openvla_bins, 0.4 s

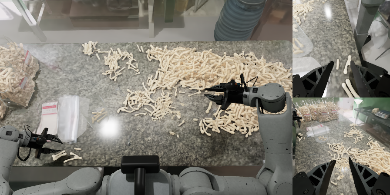R 274 -23 920, -74 -10 66, 45 -81 38, 33. L -445 254 1064, 70 34 63, -8 91 -40, 39. Camera 1195, -2 -44 -90

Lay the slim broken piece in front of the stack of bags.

128 128 128 128 128 128 103 124 126 121 127 128 126 123
